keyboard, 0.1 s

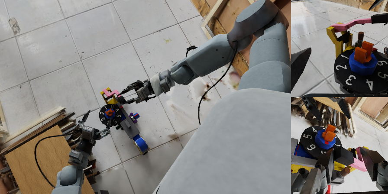R -106 1008 331, -88 41 -24, -45 -54 71, 42. L -201 1030 269, 30 21 93, 95 0 -31, 101. Camera 1181, 0 95 32, 100 0 0

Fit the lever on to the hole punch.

R> d1 f3 s1 z2
